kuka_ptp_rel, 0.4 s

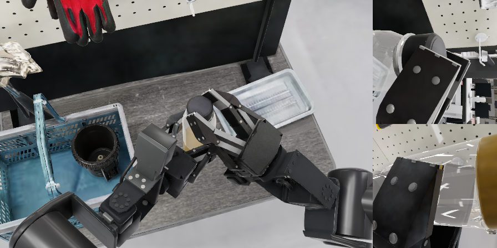R joints -31 -47 78 -102 151 49 25, 415 -43 386, 64 61 47, -68 73 -1, 38. L joints -16 35 -44 -125 36 32 4, 429 -44 289, 60 -75 -27, -78 -62 -2, 54. Camera 149 59 921, 42 -12 -90, -27 -96 0

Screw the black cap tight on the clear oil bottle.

R: PTP_REL {A1 0.19, A2 -0.07, A3 -0.09, A4 -0.22, A5 0.11, A6 -0.14, A7 0.17}
R: GRIP(0.0)
L: PTP_REL {A1 3.87, A2 -4.20, A3 1.10, A4 -2.36, A5 -2.74, A6 3.41, A7 8.32}
L: GRIP(12.2)
